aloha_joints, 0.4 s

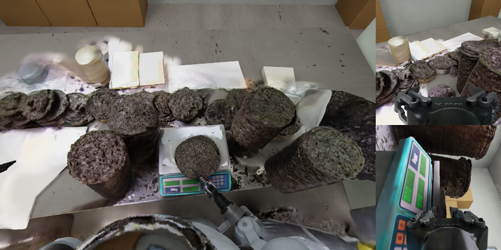R joints -104 63 14 102 -90 17 34, 306 -61 196, 74 68 1, -1 0 100, 30. L joints 135 -39 -114 -91 -39 24 77, 303 587 446, 71 -39 -58, -48 -87 0, 102. Camera 69 -27 1097, 47 1 -88, 1 -100 0
[2.351, -0.678, -1.991, -1.588, -0.677, 0.425, 1.349, 1.00, -1.817, 1.098, 0.247, 1.774, -1.577, 0.292, 0.593, 0.29]

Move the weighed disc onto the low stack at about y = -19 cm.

[2.351, -0.678, -1.991, -1.588, -0.677, 0.425, 1.349, 1.00, -1.822, 1.094, 0.257, 1.777, -1.565, 0.300, 0.589, 0.30]
